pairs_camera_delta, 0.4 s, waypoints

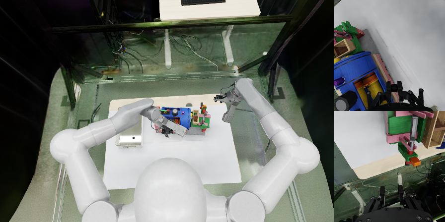R 297 -59 1142, -21 15 97, -97 -18 -18, 25. L 26 104 1084, 42 41 81, -46 86 -20, 12. Camera 1229, -2 -43 -90

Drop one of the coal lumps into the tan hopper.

R: position x=-1 y=+0 z=-1 rotation rx=+0.1 ry=-0.1 rz=-0.2 grip=+1 | L: position x=+102 y=-48 z=+21 rotation rx=-4.6 ry=+0.5 rz=-20.1 grip=-12
